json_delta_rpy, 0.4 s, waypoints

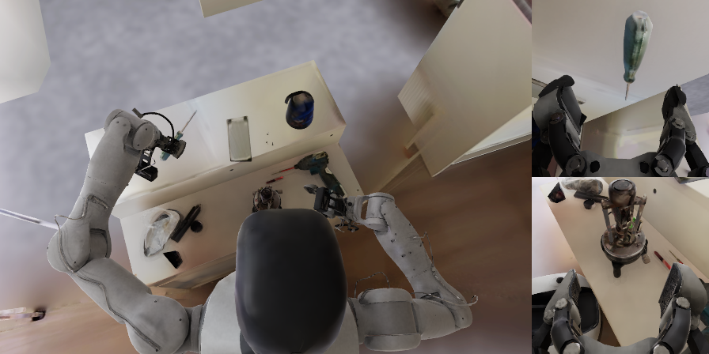R 340 -104 164, 25 91 -34, 97 -26 0, 94. L 541 320 229, 27 -11 -96, 49 87 3, 92. Camera 70 16 1243, 32 -1 -95, -4 -100 -1

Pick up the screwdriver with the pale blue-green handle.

{"right": {"position": {"x": 0.0, "y": -0.1, "z": -0.1}, "rotation": {"roll": 0.2, "pitch": 0.0, "yaw": 0.0}, "grip": 0.77}, "left": {"position": {"x": 6.1, "y": 11.5, "z": 1.5}, "rotation": {"roll": 0.0, "pitch": 2.2, "yaw": -1.0}, "grip": 0.78}}
